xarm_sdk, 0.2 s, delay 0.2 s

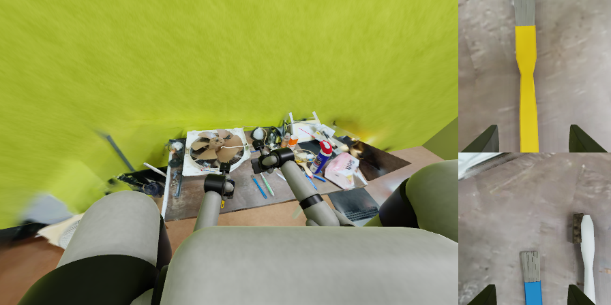R 539 -74 110, 51 18 -84, 32 -95 -1, 35. L 429 84 72, 44 -9 -90, -18 -98 1, 34. Base. Camera 63 59 702, 69 1 -72, 1 -100 0
right.set_servo_cartesian([538.9, -73.6, 110.4, -179.4, -32.9, 18.2])
right.set_gripper_position(326)
left.set_servo_cartesian([428.7, 84.0, 72.2, 179.2, -26.4, -10.1])
left.set_gripper_position(324)
base.move(0.0, 0.0, 0.0)

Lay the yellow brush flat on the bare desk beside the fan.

right.set_servo_cartesian([489.9, -85.5, 83.1, -178.5, -28.3, 17.7])
right.set_gripper_position(331)
left.set_servo_cartesian([409.0, 86.1, 63.3, 178.9, -24.6, -9.7])
left.set_gripper_position(331)
base.move(-0.2, 0.0, 0.0)
